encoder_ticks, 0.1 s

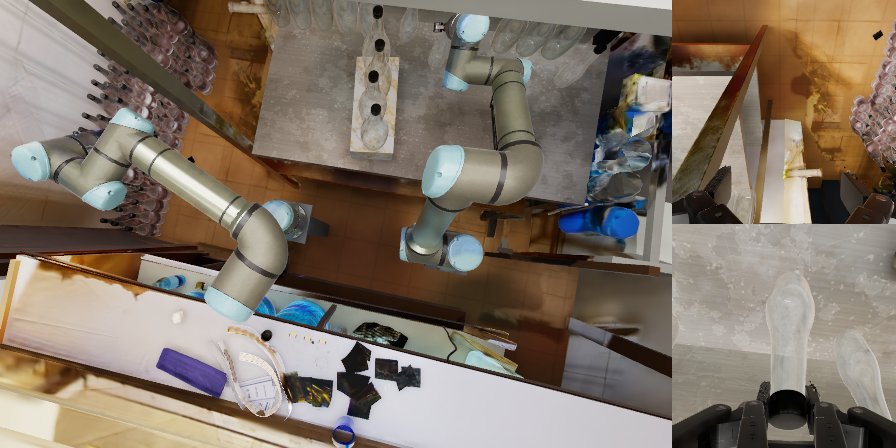R joints 92 -67 95 -153 -87 -4, 739 -148 212, 56 8 -82, -13 99 0, 30. L joints 156 -108 98 -93 -118 65, 156 690 429, 49 -1 -87, 3 100 0, 88. Camera -26 -5 1282, 4 11 -99, 19 -98 -10
3095,1285,3130,307,1054,2004,30,3820,817,3165,995,710,2789,88

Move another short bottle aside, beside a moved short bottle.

3094,1272,3116,330,1055,2004,0,3820,817,3165,995,710,2789,88
